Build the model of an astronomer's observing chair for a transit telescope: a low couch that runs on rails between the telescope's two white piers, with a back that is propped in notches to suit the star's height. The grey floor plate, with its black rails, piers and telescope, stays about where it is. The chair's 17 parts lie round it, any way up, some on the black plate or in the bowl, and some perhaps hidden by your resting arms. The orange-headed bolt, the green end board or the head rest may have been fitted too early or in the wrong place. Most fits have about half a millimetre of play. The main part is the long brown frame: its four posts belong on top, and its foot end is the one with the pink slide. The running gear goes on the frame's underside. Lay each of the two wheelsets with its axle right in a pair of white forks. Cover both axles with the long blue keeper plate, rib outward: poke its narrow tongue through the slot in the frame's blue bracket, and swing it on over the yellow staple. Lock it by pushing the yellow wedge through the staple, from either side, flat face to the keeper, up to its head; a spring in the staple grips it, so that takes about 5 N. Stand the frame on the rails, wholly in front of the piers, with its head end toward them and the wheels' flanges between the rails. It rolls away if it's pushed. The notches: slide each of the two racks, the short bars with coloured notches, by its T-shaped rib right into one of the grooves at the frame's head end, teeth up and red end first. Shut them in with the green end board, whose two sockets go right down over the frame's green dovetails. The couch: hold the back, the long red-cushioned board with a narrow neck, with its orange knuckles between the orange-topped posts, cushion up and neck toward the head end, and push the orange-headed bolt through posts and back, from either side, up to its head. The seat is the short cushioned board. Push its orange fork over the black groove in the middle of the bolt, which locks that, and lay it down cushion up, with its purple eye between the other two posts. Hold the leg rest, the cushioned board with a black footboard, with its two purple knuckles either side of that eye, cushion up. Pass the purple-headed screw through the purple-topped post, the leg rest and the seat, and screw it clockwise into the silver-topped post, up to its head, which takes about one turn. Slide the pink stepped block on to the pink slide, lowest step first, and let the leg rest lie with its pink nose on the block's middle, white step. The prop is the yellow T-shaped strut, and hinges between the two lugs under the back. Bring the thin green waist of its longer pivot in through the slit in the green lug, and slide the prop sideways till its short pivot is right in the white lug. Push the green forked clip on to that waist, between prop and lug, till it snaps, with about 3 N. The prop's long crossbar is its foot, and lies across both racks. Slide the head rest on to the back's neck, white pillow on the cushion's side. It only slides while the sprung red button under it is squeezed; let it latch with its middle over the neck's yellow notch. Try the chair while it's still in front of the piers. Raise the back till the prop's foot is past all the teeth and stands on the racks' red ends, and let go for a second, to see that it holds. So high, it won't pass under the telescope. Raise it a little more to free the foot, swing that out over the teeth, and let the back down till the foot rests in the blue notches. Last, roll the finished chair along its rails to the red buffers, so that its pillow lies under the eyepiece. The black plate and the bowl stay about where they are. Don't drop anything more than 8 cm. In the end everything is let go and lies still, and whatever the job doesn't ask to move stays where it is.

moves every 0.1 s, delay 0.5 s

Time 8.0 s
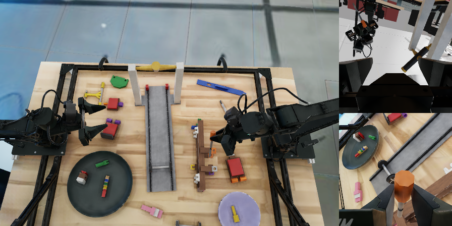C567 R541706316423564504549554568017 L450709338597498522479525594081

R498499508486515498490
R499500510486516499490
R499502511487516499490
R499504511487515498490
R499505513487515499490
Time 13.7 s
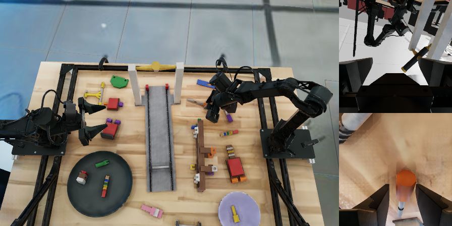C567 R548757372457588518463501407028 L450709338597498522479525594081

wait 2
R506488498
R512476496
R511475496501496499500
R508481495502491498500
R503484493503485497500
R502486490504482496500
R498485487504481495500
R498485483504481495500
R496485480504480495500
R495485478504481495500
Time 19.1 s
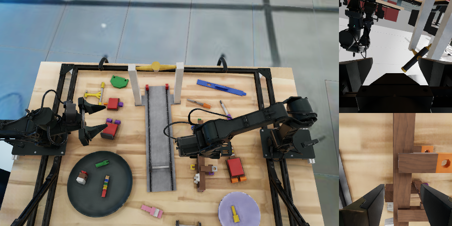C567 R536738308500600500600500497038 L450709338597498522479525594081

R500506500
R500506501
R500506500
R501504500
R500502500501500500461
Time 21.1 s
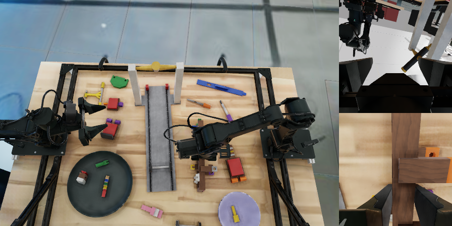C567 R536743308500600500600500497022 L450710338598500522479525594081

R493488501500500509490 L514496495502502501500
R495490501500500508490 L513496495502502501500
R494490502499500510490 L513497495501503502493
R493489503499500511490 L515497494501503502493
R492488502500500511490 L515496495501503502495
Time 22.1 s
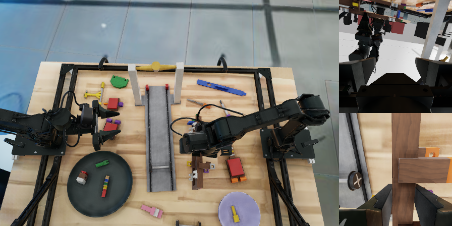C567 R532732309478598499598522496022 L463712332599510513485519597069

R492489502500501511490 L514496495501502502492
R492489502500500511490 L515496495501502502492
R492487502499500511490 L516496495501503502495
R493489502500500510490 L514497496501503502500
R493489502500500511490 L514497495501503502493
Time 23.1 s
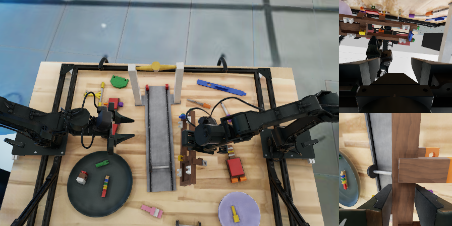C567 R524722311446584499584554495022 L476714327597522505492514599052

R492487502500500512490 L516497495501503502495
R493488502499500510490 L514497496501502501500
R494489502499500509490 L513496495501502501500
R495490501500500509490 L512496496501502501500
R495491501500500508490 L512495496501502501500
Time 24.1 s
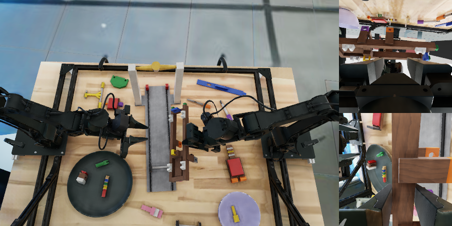C567 R518712312421561499561579494022 L488715323595530498499510600040

R498494500499500504490 L506496499
R497495500500500504490 L507496498
R497495501500500505490 L507495498500501500500
R498495501500500505490 L507495498
R498494500500500504490 L506496498
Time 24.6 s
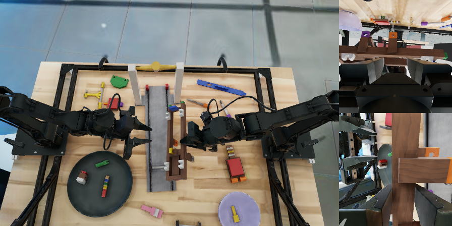C567 R516709313416555499555584494022 L491716321594532495502509600040

R498494501500500504490 L507496498500501500500
R498494501500500504490 L507496499
R498495501500500504490 L507496498501501500500
R497495500500500504490 L506496498
R498494501500501504490 L507495498500502500500
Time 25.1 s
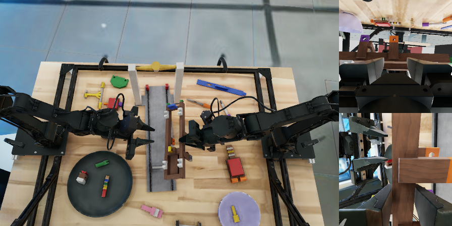C567 R515708313413549499549587494022 L493716320594534494503509600040

R499496500499500503490 L505496499
R499498501 L503494500
L502496499
L502496499
L502496499
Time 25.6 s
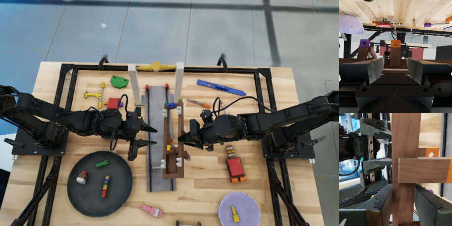C567 R513705313410543500543590494022 L495716320593536493505508600040

R500497500 L502496500
L502495500
L502495500
L502496500
L502496500
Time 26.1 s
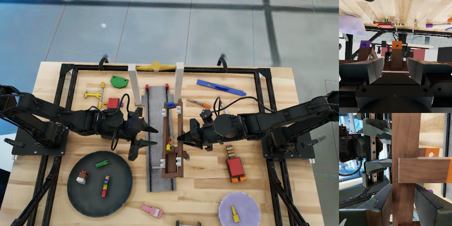C567 R513705314409542499542590493022 L495716319593536492506509599040

L502496500
L502495499
L502496500
L502496500
L506496500
L508496499500499498500
L509497499
L509496500
L509495500500500498500
L508495501
L507495500
L506497499
L506497499500500498500
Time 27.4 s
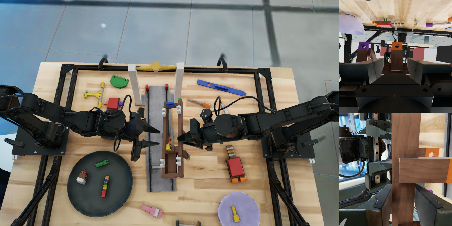C567 R513705314409542499542590493022 L498717319593536493505508600040

L507497500
L507497500
L507498499
L507497499
L507497500
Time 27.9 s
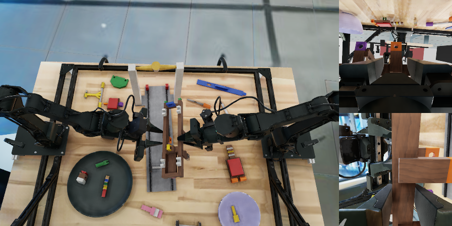C567 R513705314409542499542590493022 L500717319593535493505508600040

L507496500
L505497500
L504496500500500499461
L503495500500500499461
L503495500500500498474
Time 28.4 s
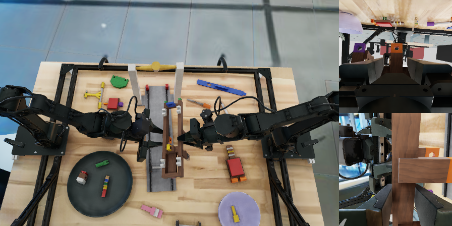C567 R513705314409542499542590493022 L503718319594535493505508600040

L502496499500500498480
L502496499500500499480
L502496499500500499479
L502495500
L502496500
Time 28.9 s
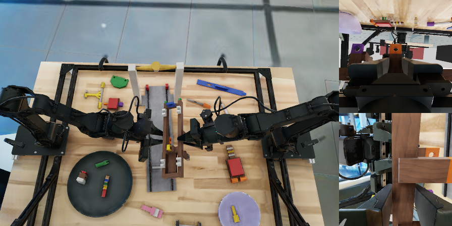C567 R513705313409542499542590493022 L504718319594535493504508600022

L502495500
L502495499
L502496499
L502496500
L502495500
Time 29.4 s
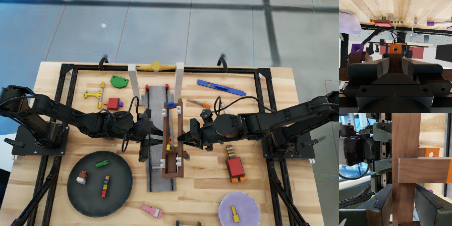C567 R513705313409542499542590493022 L504718319594534493504508600022

L502495500
L502495499
L502496500
L502495500
L502496500
L502496499
L502495499
L502496500
L502496500
L502495500
L502496499
R500500500500500500514 L502496499
R500500500500500500513 L501496500
R500500500500500500511 L501497500
L501497500
L501498500
L501498500
L501498500
L501497500
R501502500 L501498500
L501497500
L501498500
L501497500
L501498500
L501498500
L501497501
L501497500
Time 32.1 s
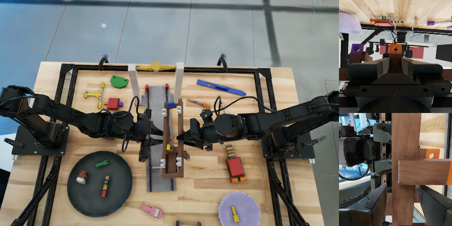C567 R513705314409542499542590493033 L504718319594534493504508600022

L501498500
L501497500
L501497500
L501497501
L501498500
R511496500 L501497500
R523490500 L501497500
R530492502502498498500 L501497500
R530496504503495496500 L501498501
R531506507505490493500
R532513508506486491500 L501497500
R532515509507485489500 L501497499
R532516510507485489500 L501497500
R530513509506486490500 L501497501
R525510508505488492500
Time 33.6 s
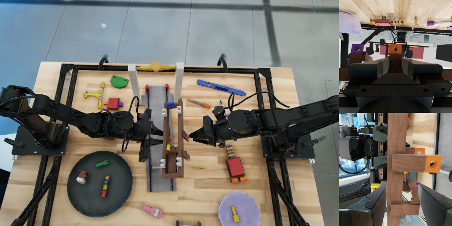C567 R527703315412547495547588499033 L504718319594534493504508600022

R520509506504490494500
R511504503503494497500 L501498499
R508503502502495497500
R509504503502496497500
R510504504502496497500
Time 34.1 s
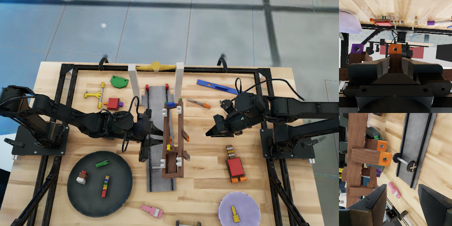C567 R542710319425563480560578520033 L504718319594534493504508600022

R508503502502496498500
R506502502501497498500
R505502502501497499500
R504502501501498499500
R504502501501498499500
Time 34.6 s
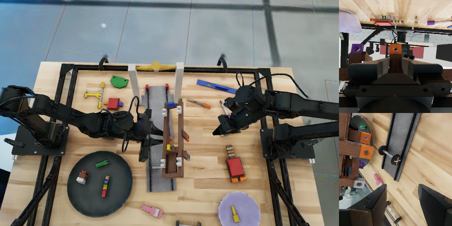C567 R547712321431568476562573529033 L504718319594534493504508600022

R504502501501498498500
R504502502501498498500
R502500501
hold
hold
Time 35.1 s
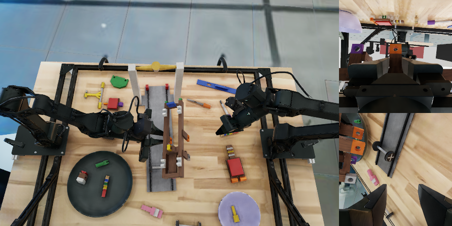C567 R550713322434571474563571532033 L504717319594534493504508600022

hold
hold
L504504500500500502490
L507510500501500505490
L509513499501500506490
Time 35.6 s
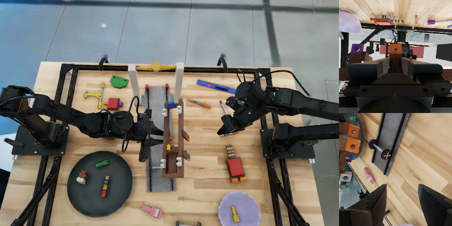C567 R551713322436572473563569534033 L504717319594534493504508600022

L509513499501500506490
L505507500500500503490
L505507499500500503490
L507511499501500505490
L509512499501500506490
L509513499501500506490
L509512499501500505490
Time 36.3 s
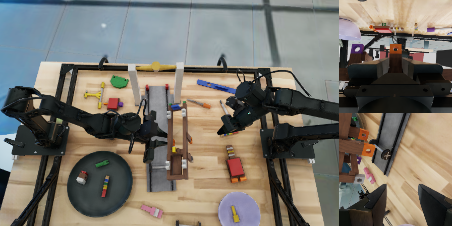C567 R551713322436572473563569534033 L507722319591541493504507600022

L508513499501499505490
L505507499501500504490
L506507499501500504490
L508510500500500504490
L509513499501500505490
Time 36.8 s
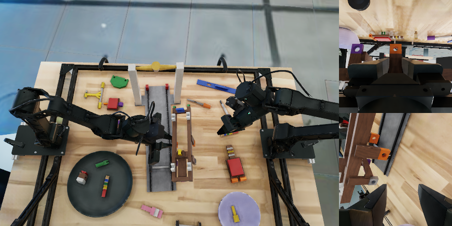C567 R551713322436572473563569534033 L511728318587549494504506600022

L508512499501500506490
L508510499501500505490
L507510500501500504490
L506509499500500504490
L505508499500500504490
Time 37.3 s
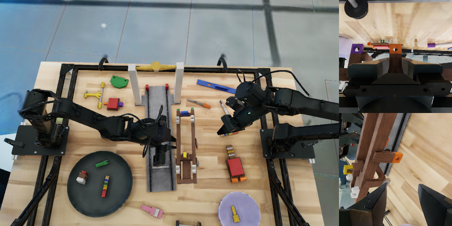C567 R551713322436572473563569534033 L515733317583555495503505600022

L505507499500500503490
L504507500501500503490
L504506499
L504505499501500503490
L503506499500500503490
